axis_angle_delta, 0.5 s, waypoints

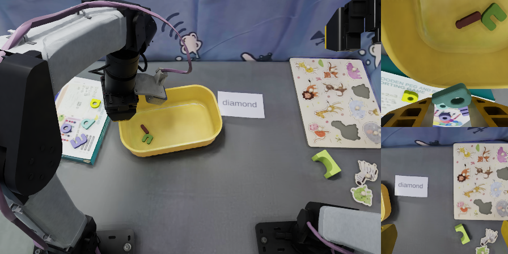R 273 -272 310, 47 0 -88, -1 -100 0, 94. L 287 165 91, -7 24 -97, -98 -21 1, 31. Camera -25 33 625, 44 -5 -90, -5 -100 3

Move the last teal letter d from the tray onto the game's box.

right position: 0.0 0.0 0.0
left position: 2.6 9.5 0.3; rotation: -0.03 -0.21 0.98 4.0; gripper: 1.4
